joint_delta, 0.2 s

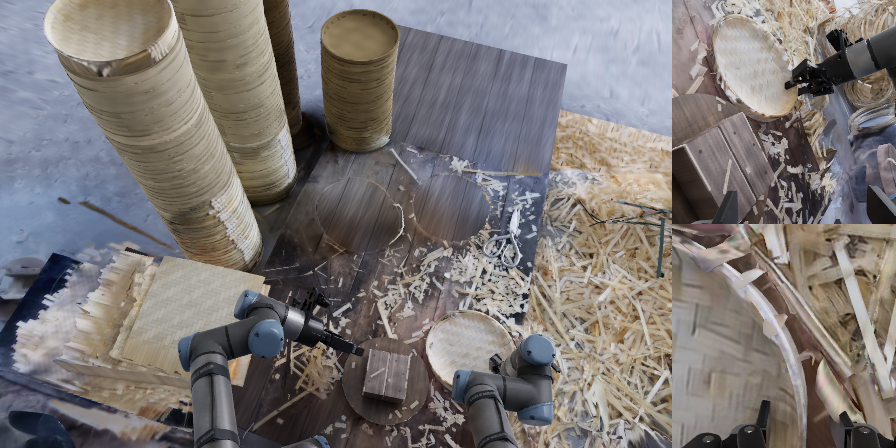R joints -79 -103 -123 -44 90 46, 485 -291 29, 0 0 -100, -57 -82 0, 44. L joints -53 -75 -128 -106 41 71, 378 114 222, 13 -85 -50, -33 -52 79, 88. Camera -38 14 1502, 50 18 -85, 35 -94 0

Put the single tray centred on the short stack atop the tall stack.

R500495497508500501501
